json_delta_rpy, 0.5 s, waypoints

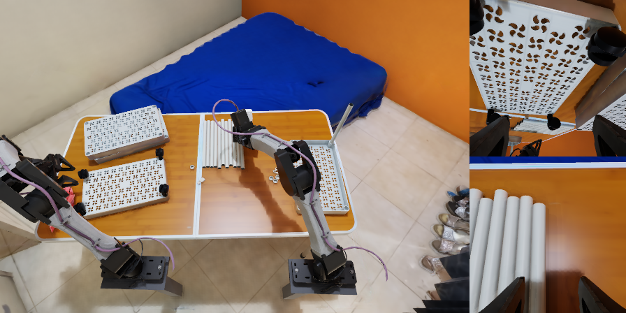R 552 -51 57, 68 4 -73, 5 -100 -1, 38. L 277 555 150, 25 -43 -87, 87 49 1, 61. Camera -137 -37 947, 53 2 -85, 2 -100 -1

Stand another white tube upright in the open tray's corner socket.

{"right": {"position": {"x": -4.7, "y": -0.1, "z": -30.2}, "rotation": {"roll": -0.4, "pitch": 1.3, "yaw": 0.5}}, "left": {"position": {"x": 0.2, "y": -0.2, "z": 0.2}, "rotation": {"roll": -0.1, "pitch": 0.0, "yaw": 0.0}, "grip": 0.69}}
